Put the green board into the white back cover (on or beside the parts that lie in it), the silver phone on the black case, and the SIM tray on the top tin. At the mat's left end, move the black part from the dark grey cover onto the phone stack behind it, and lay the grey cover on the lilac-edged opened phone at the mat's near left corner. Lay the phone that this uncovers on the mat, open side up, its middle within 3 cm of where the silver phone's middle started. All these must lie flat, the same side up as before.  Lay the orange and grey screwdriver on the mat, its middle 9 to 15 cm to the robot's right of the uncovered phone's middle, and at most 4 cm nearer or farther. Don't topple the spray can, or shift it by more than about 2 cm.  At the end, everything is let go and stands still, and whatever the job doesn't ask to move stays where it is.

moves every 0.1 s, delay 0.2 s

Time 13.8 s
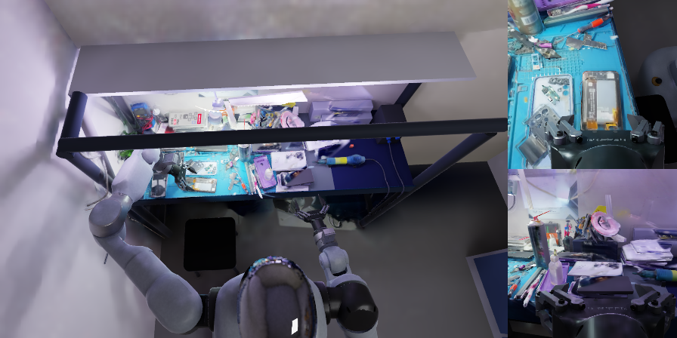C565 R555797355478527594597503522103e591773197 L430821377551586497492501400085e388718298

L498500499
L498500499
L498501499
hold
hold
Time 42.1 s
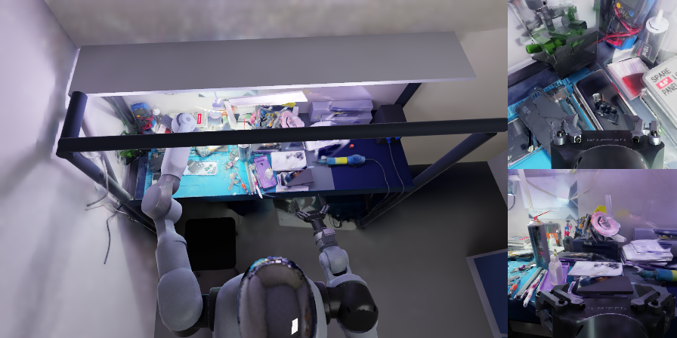C565 R555797355478527594597503522103e591773197 L396813426457588521542499591077e424735319

L503501487499482493500
L503500488500483493500
L502500487500482494500
L502502487501482494500
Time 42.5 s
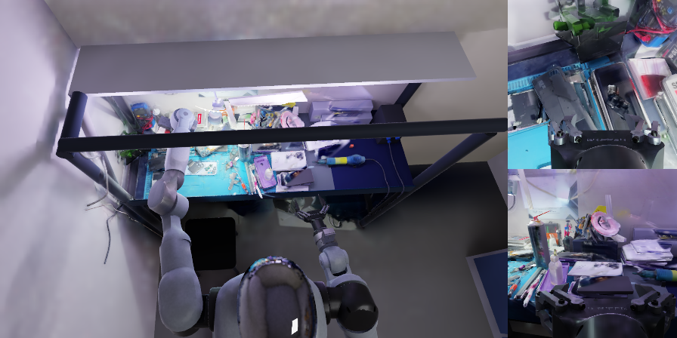C565 R555797355478527594597503522103e591773197 L397814420461592510518497598078e429733322

L505501487501483493500e497500499
L504501489502485494500
L502501491502487495500
L503501494502490496500
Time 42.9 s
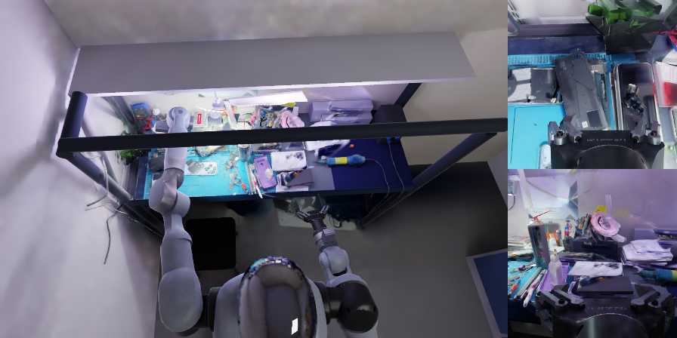C565 R555797355478527594597503522103e591773197 L398815414467595502493496600078e429732322

L503498498501495498500
L503498498501495498500
L503499496502493497500
L502500495502492497500
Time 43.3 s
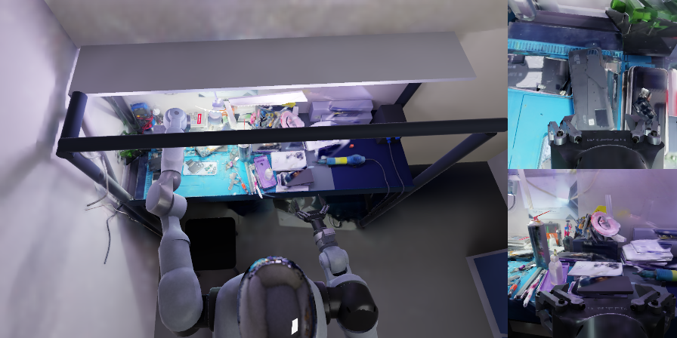C565 R555797355478527594597503522103e591773197 L399816412471596500482495598078e426734321

L501500495502492497500e490501496
L504498499501495498500
L499497501
L501497502
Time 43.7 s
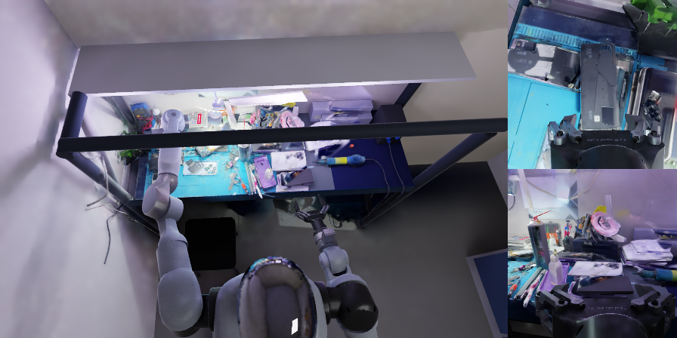C565 R555797355478527594597503522103e591773197 L400817409475597499471494596078e423735319

L501497502
L500497502
L500497502
L500498502
L500498502
L500499501
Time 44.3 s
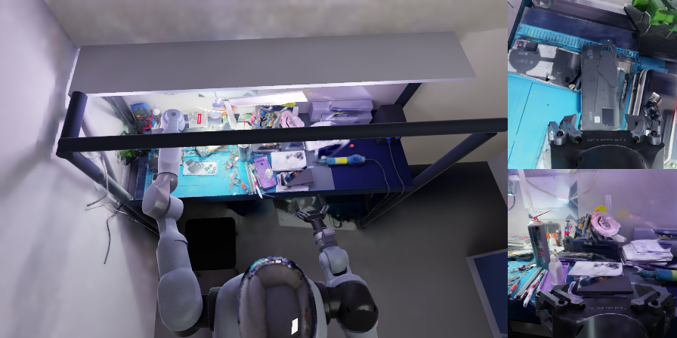C565 R555797355478527594597503522103e591773197 L400817410475597498471494596078e423735319

hold
hold
L496506499500501503500
L492512497499502505500
L494516497499502504500
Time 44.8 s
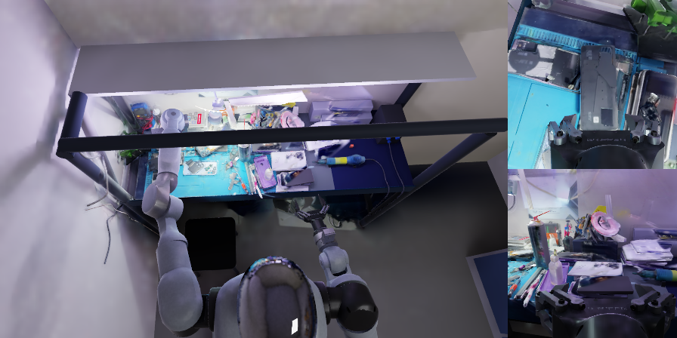C565 R555797355478527594597503522103e591773197 L399817410473596499472493596078e424735320

L498514498
L499510498
L499507499
L500504500499500500460e504496503
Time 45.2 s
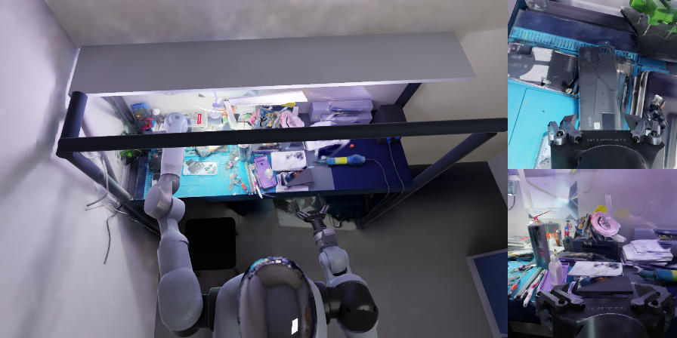C565 R555797355478527594597503522103e591773197 L398822409470595499474493596078e425736320

L500502499499499500460
L498499499500499500460
L498500499500500500460
L498500499500500500460
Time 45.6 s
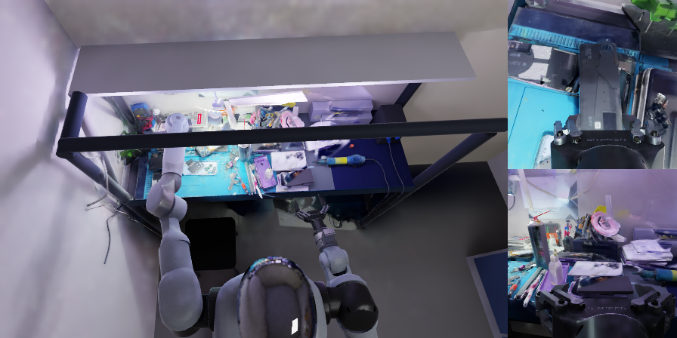C565 R555797355478527594597503522103e591773197 L398823409470595498474493596066e426736320

L499500499500500500460
L499495500
L499490500
L499483501
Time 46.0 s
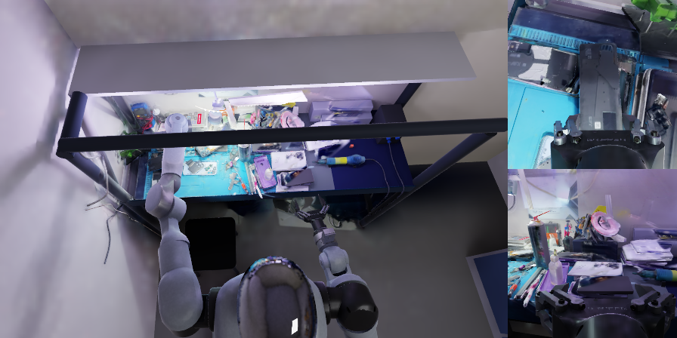C565 R555797355478527594597503522103e591773197 L398823409470595498474494596066e425736320

L500478501
L500485502
L500494502
hold
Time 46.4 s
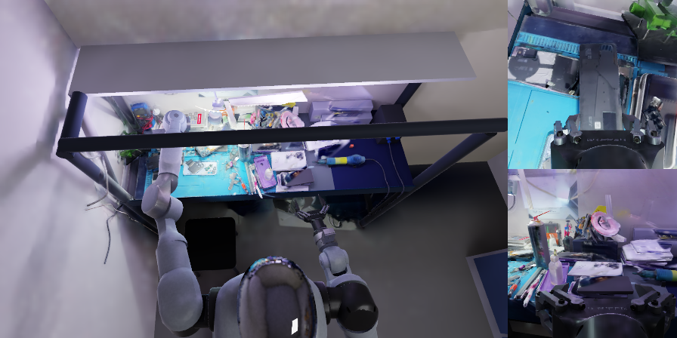C565 R555797355478527594597503522103e591773197 L398816409470595498474494596066e423735319

hold
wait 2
L498500495500504500490
L497500491500509500490
L496500487499516500490
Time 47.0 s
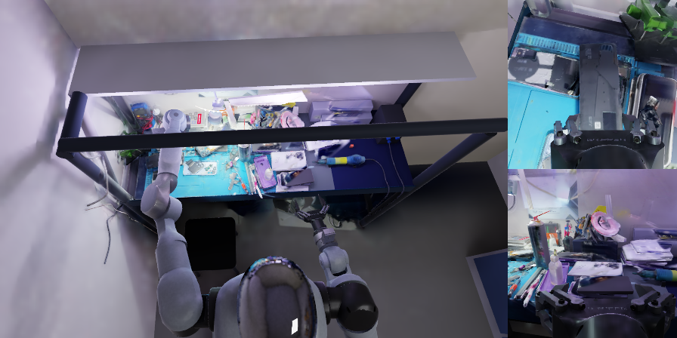C565 R555797355478527594597503522103e591773197 L398816409470595499475494597066e419736317

L499498487500520500490
L498498486500521501490
L499499484500521501490
L500499484500521500490
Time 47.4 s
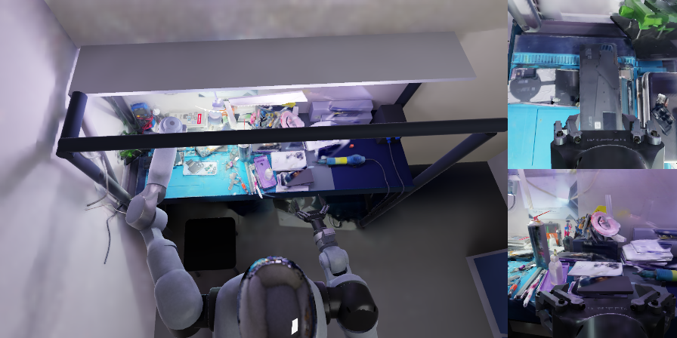C565 R555797355478527594597503522103e591773197 L395816402470595505499495600066e407739308

L499499484500521500490e467492475
L498498485500520501490e468487476
L496498484500520502490
L499499484500521501490
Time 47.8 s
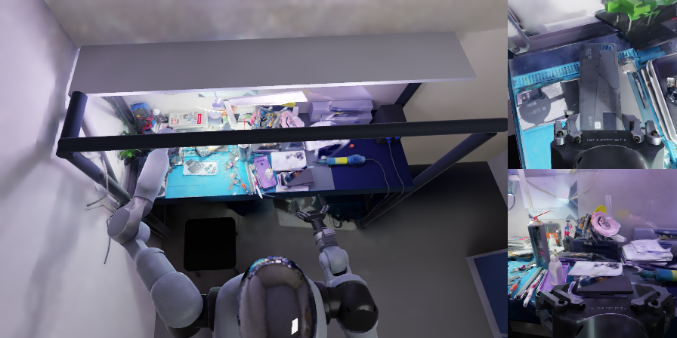C565 R555797355478527594597503522103e591773197 L393817395471595512527496596066e394739297

L498500482500521500490
L498499483500520500490
L497499483500520501490e478484476
L499500483500520501490e479483476
